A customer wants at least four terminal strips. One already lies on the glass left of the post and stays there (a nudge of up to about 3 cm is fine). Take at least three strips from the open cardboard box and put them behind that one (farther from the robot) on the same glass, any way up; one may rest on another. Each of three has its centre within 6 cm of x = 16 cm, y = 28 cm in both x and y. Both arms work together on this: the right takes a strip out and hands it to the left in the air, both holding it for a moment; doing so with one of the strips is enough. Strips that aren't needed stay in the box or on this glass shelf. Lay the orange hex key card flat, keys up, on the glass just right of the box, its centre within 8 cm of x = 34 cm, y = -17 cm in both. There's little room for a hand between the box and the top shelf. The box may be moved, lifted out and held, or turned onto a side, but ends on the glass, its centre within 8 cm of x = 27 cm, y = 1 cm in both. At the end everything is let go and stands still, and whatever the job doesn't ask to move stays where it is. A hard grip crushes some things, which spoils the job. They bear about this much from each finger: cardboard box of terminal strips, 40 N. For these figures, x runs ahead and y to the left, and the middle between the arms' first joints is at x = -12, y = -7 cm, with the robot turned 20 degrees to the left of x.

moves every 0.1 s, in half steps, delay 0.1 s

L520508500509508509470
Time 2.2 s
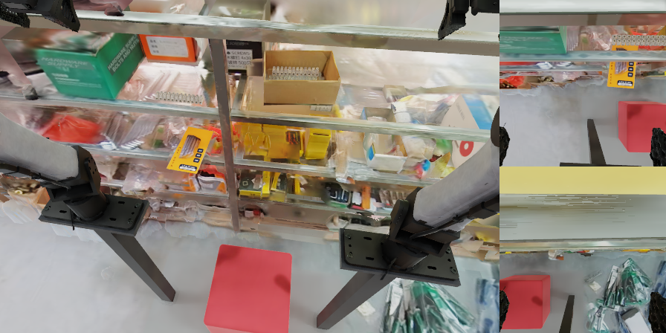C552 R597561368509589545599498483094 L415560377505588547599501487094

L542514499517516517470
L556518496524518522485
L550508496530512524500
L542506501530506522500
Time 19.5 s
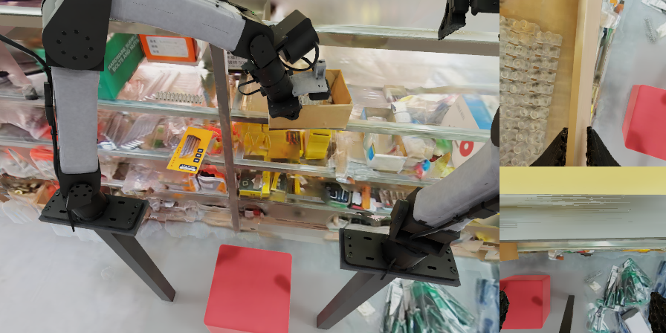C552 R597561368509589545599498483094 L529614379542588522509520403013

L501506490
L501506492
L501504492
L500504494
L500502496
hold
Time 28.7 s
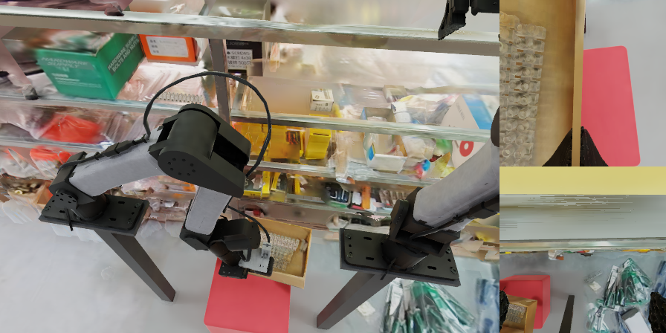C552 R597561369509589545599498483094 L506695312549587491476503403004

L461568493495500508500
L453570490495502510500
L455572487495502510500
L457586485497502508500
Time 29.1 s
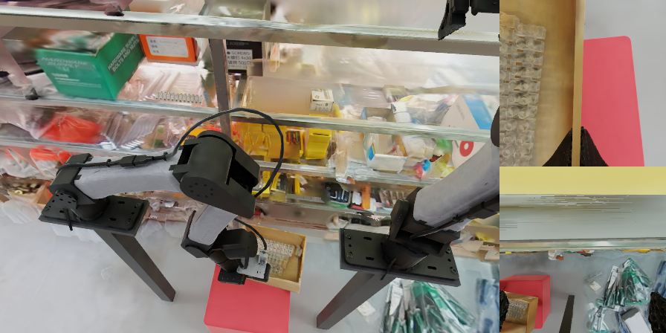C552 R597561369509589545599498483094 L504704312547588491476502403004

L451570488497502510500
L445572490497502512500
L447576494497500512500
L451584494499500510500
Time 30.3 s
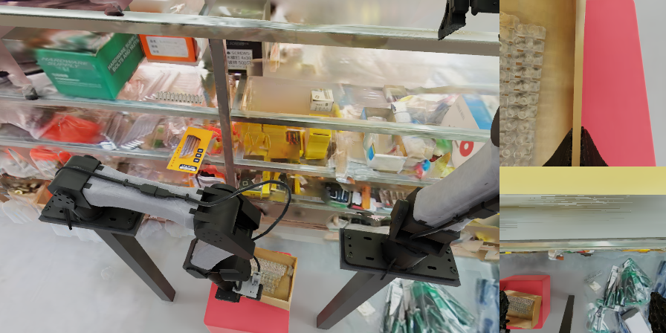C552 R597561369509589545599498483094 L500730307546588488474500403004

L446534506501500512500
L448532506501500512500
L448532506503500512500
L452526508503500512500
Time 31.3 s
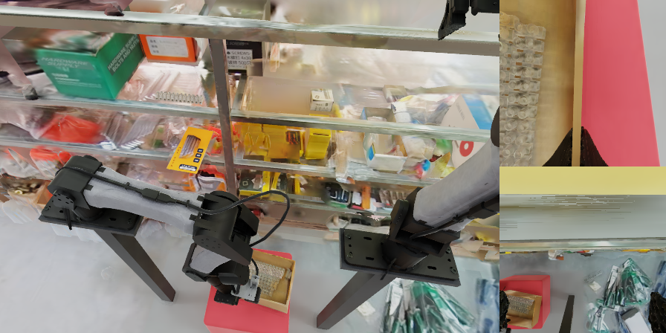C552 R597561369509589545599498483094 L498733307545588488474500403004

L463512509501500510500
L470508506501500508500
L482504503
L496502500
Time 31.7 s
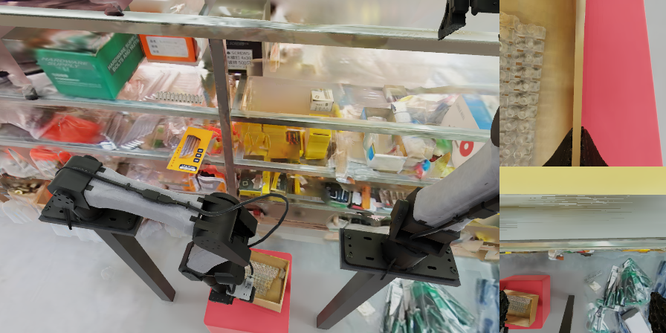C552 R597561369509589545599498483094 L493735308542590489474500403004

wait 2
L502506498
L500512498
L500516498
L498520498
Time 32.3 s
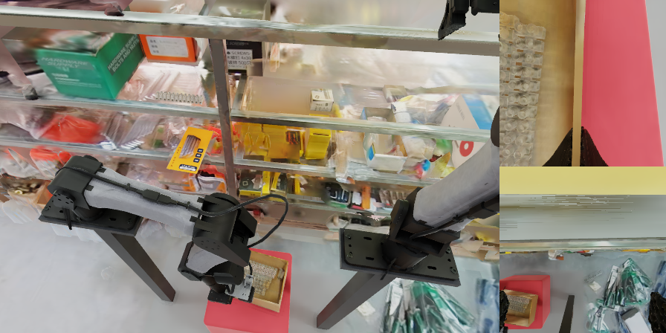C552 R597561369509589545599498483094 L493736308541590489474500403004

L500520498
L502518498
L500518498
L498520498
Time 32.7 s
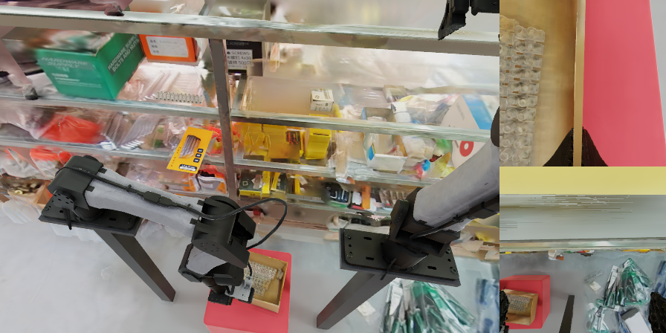C552 R597561369509589545599498483094 L493738308542590489474500403003

L498520498
L500500500500500500500
L500500500
hold
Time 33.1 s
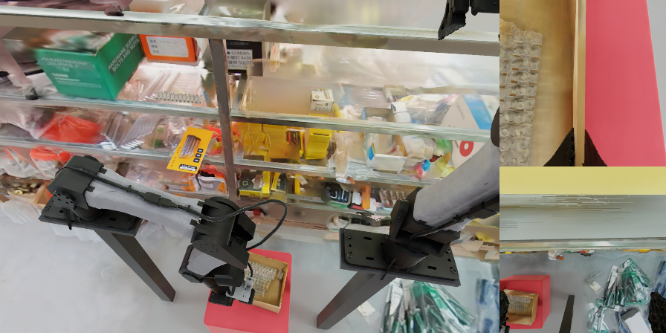C552 R597561369509589545599498483094 L494738307542590488474499404003

hold
R500500500500500500460 L504500502500500500538
R500500500500500500460 L504500502500500500538
R500500500500500500460 L502502502500500500520
R500500500500500500478
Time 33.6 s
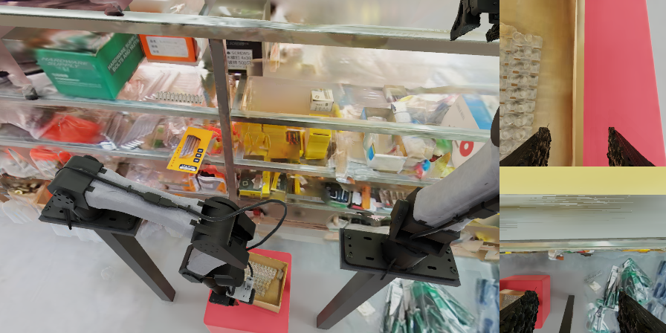C552 R597561369509589545599498483045 L494738307543589488474499404040

R500500500500500500488
L496502500
L496502500
L496502500
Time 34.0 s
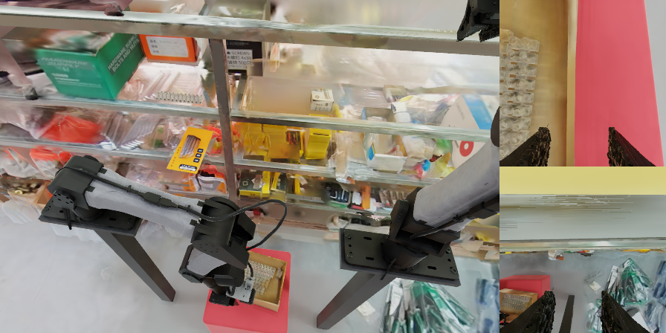C552 R597561369509589545599498483033 L494738307543589488474499404040

L496502500
L494472502
L492442503500500498500
L498422502
L518404505501502490500
L539396507503504486500
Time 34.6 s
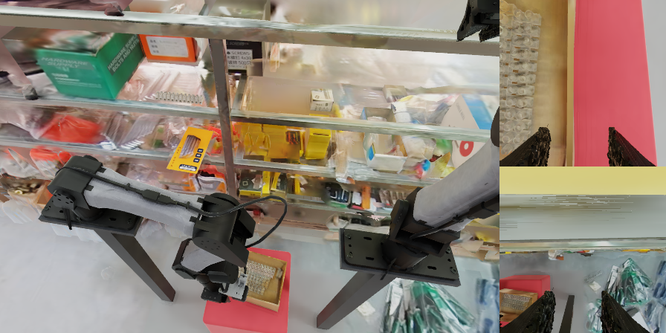C552 R597561369509589545599498483033 L488731308539591489474499404040

L535398513505506486500
R480510479498492498500 L528404524509504489500
R463520457496484498500 L518410531512504493500
R447528438494476496500 L511412535514506497500
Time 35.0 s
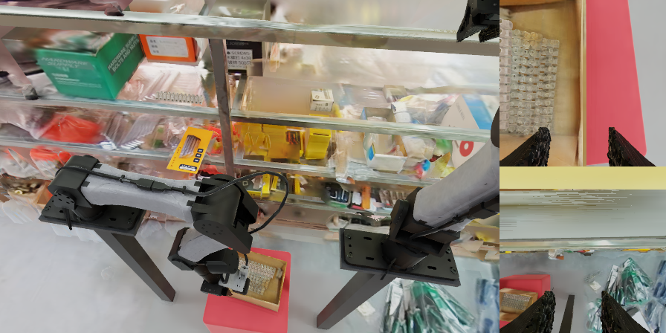C552 R596563367508589544599498484033 L490717311541591491472503404040

R452516447498478496500 L512434527510504497500
R448522454498476494500 L510432529510504499500
R447534456496476494500 L500428532512506503500
R440544454496474494500 L491418539514506505500
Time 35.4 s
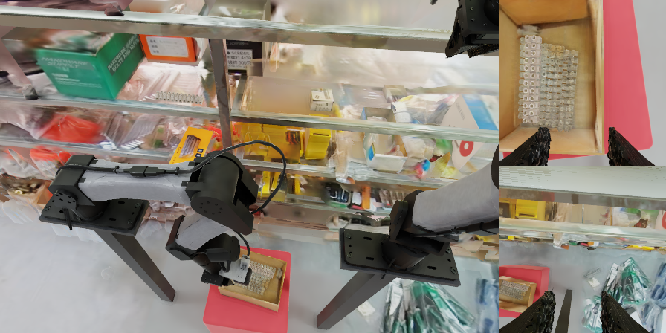C552 R587566359505590544600497496033 L491706315542590494471507405040

R441546464500476494500 L495412540514506503500
R442552476501478492500 L493414541514506505500
R445556488501480492500 L487418539515506507500
R448558498502484494500 L485420539515506507500
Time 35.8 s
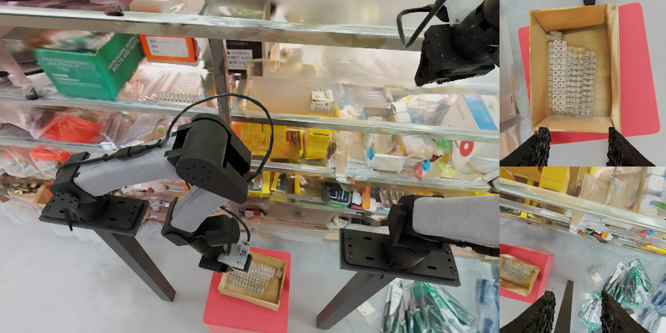C552 R575575353498591542599495514033 L492692321543590499470513405040

R452556502504486496500 L479424540515506509500
R450558504504486496500 L475426540515506509500
R466540507506494498500 L474448532511504509500
R462538507506492498500 L472450532513506509500
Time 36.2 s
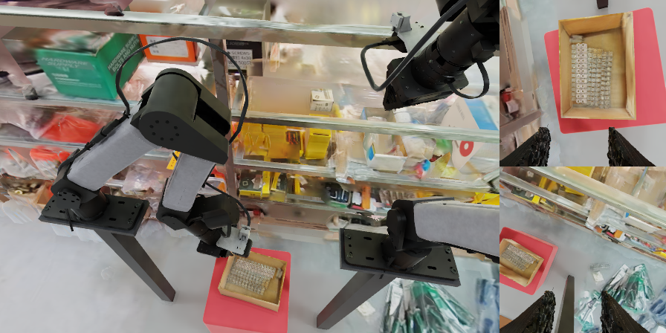C552 R566585351494592538596495526033 L492679326544590504469519407040

R458542507508490497500 L468448532513506511500
R446556502504484498500 L467434539515506511500
R462544503504490498500 L476446532513506507500
R460540507506492500500 L470452532513506509500
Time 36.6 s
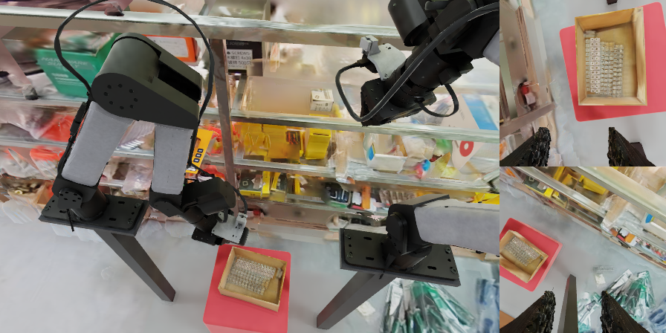C552 R558594350491593536593495536033 L491669331544589508468524408040

R454544507506490500500 L460454533513506511500
R442558502504484498500 L457442537515506511500
R456548503504488498500 L468452532513506507500
R456548507504488498500 L464456531513508509500
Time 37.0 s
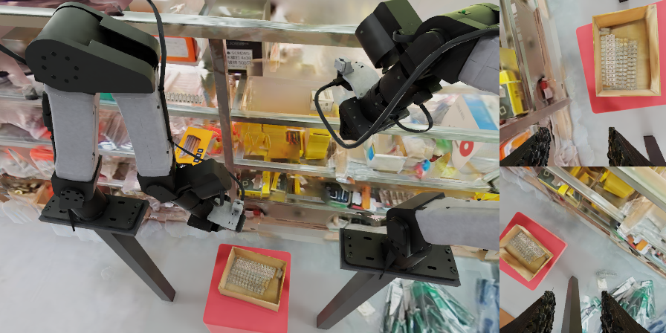C552 R549601349487593535588495546033 L489659336546588513467530411040

R452552508504488500500 L454460532513508511500
R442562502502482498500 L451450536515508511500
R454552503502488498500 L462460529513508507500
R454550503504488500500 L458464529515510509500
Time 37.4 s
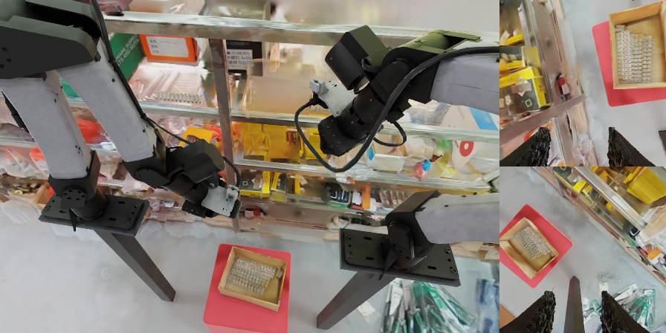C552 R541610347485594531583495556033 L487650342547586518466537413040

R452554504504486502500 L448466530515510511500
R444566496502482500500 L447454536517510509500
R456554499502486500500 L460462529513508507500
R452552498504486502500 L460466527513510507500
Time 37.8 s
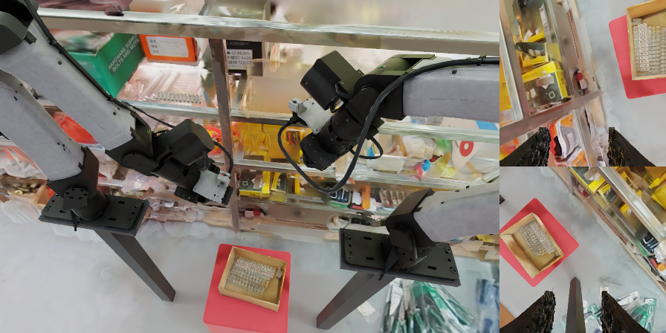C552 R534619346483594528577495564033 L483642348550584524465544418040

R450554496502484502500 L454468526513512509500
R445570488500480500500 L456452531514512505500
R457556493500486502500 L465462521512512505500
R455554491502486504500 L467464521510514503500
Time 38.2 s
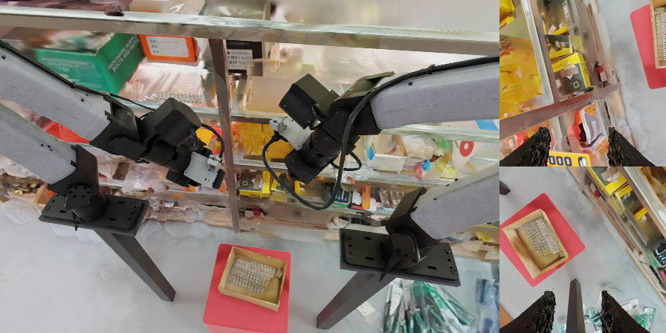C552 R527629344482595525570495571033 L479634355551580531464553423040

R451556488502484504500 L470460524510514499500
R446572480498480502500 L475440538513512491500
R461558485498484502500 L488448523511514491500
R461558485498484504500 L484454523512514493500
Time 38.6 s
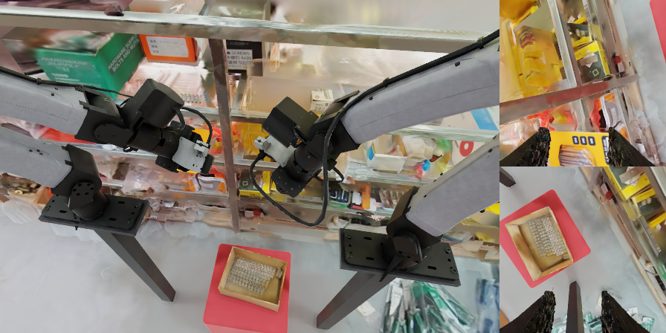C552 R521638342481595523564495577033 L474627362553576538466560427040

R456560479498482504500 L480454530513514491500
R454576469496478500500 L473442544517512487500
R466560473496482500500 L486448529515516489500
R466558475498482502500 L484454525515516491500
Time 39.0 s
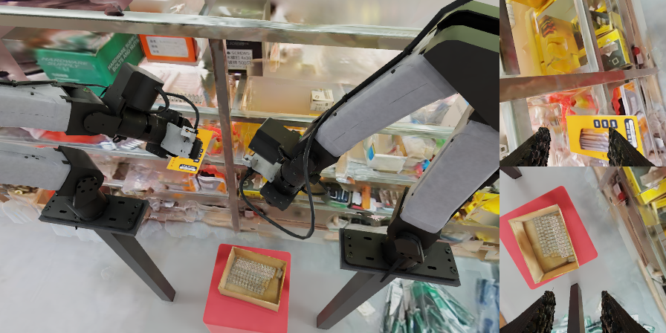C552 R515648339480596519557495582033 L467622369554572544468566432040

R464562473496480502500 L480454532515512491500
R463580465494476498500 L467450547519506489500
R472562470496480498500 L482454533515508489500
R462556475496480502500 L503462512511514491500
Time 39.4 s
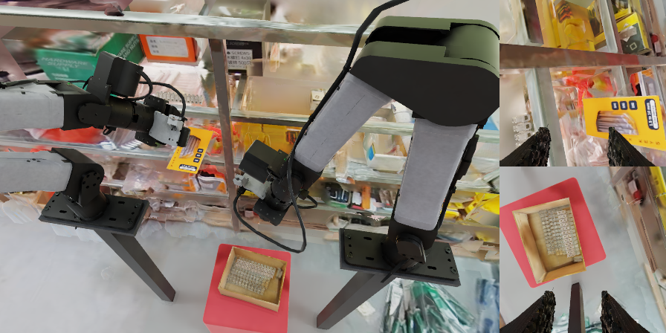C552 R513660335482597515550496586033 L460619376554568550471571435040

R452556478498478504500 L518468497507516491500
R450572472496476502500 L518472497505512492500
R460554475496480502500 L514472499505510492500
R460554477496480502500 L512472499505508492500
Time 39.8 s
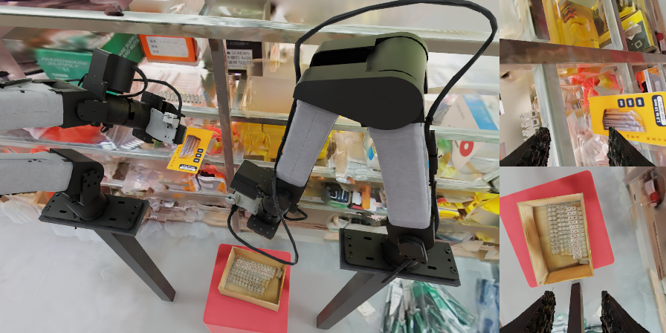C552 R508670331482598511542497591033 L461618376556567549469571437040

R458560479496480502500 L512474499505506492500
R458578473496478500500 L510478499504506494500
R474562474496482500500 L506488500
R480562475496486500500 L502496498
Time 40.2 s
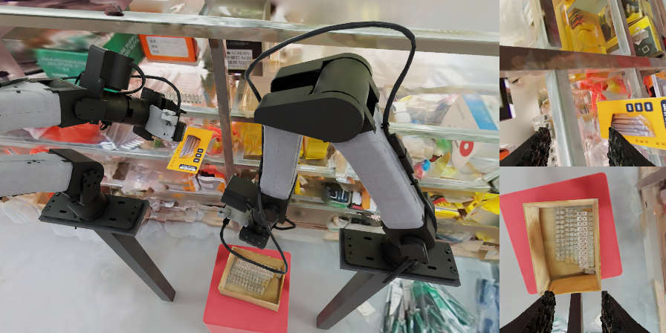C552 R503680329482598509535498594033 L463614376560564549470574440040

R478568478496488500500
R478586476496486498500 L498504498
R488566475496488498500
R496566478496490498500
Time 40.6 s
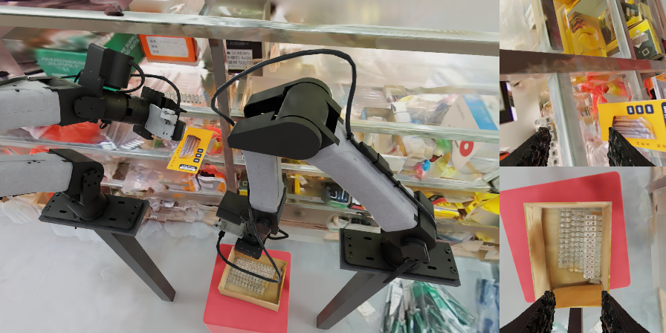C552 R501691327483598507531499595033 L463614376560564548469574440040

R498572480496494498500
R498588480496494498500
R506572477496494496500
R508560479496496496500
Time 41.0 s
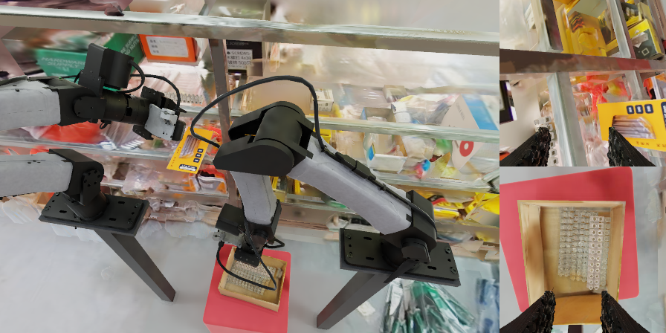C552 R501702325484598506529499596033 L463614376560564548470574440040

R505550482
R507552483496496498500
R515548481496496494500
R517542481496498494500
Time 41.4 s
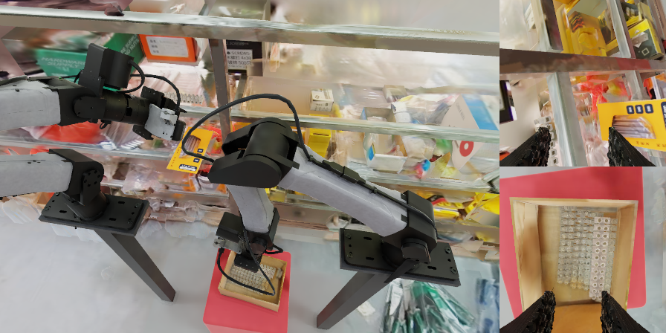C552 R500709325484598506529499596033 L463614376560564548470574440040

R515534481496498494500
R515532483496498494500
R517530483496498494500
R519530483496498494500
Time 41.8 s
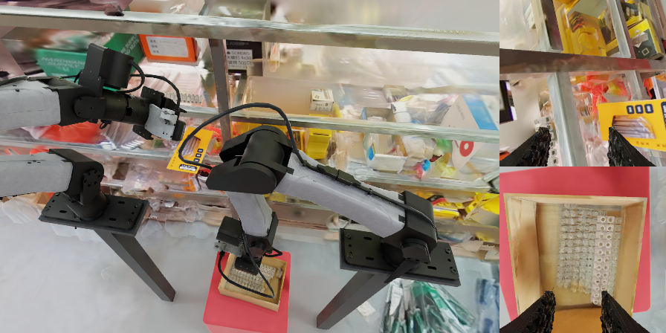C552 R500712325484599506528499596033 L463614376560564548470574440040

R521530480496498494500
R521526482496498494500
R519522483496498494500
R517516485496500494500
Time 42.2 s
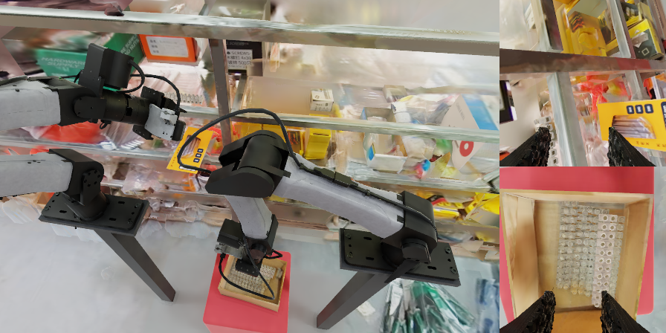C552 R500714324484599506528499596033 L463614376560564548470574440040

R515514485
R517514485496500494500
R519514483496500494500
R519512485496500494500
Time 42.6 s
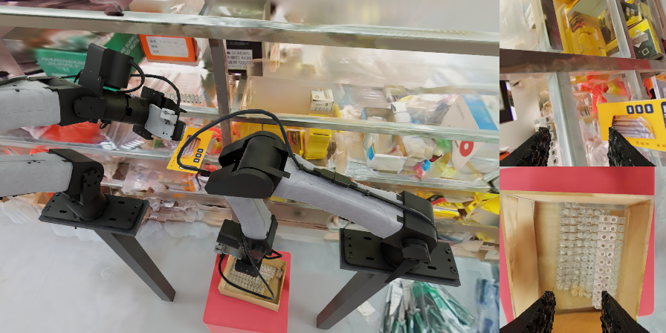C552 R500715324485599505528499596033 L463614376560564548470574440040

R513508489
R508504495
R506502498
R504502500
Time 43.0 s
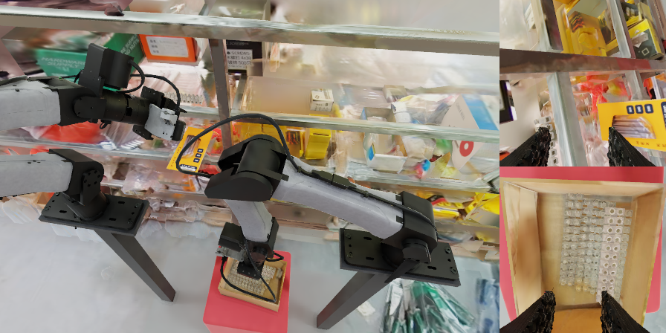C552 R502716322486599504528500596033 L463614376560564548470574440040

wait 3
R528512502503502490500
R558524504506504479500
R571528505508506475500
R583538508510506471500
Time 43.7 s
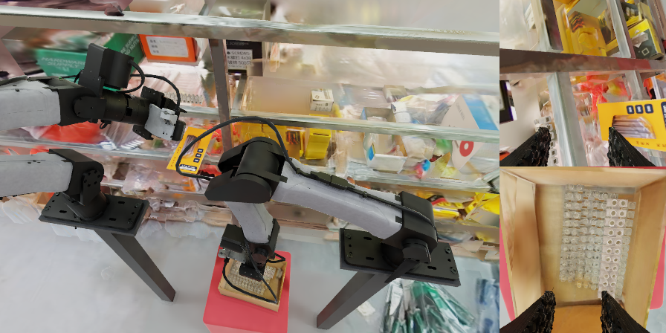C552 R508720321492600504529499596033 L463614376560564548470574440040

R579542514512506471500
R560534518512506477500
R542536521511504483500
R524536526509504487500
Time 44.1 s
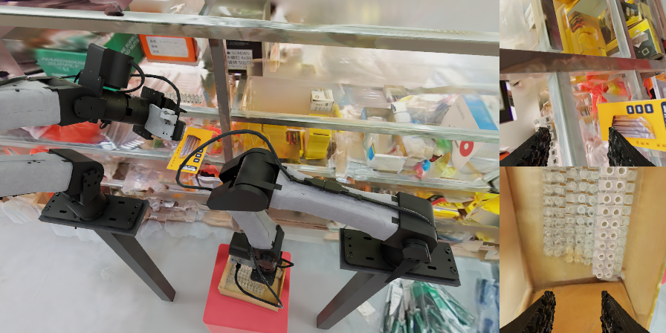C552 R515726321501600505530495595033 L463614376560564548470574440040

R514540527509502491500
R518526523507502491500
R524520522507500491500
R522516522505500492500
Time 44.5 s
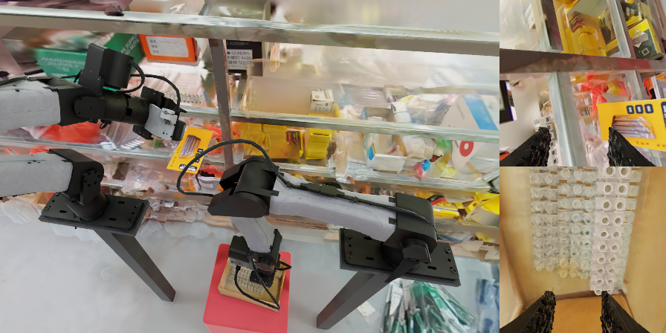C552 R514731322500600506531494595033 L463614376560564548470574440040

R518518523507500491500
R516516523507500491500
R518516521505500492500
R520514521505498492500
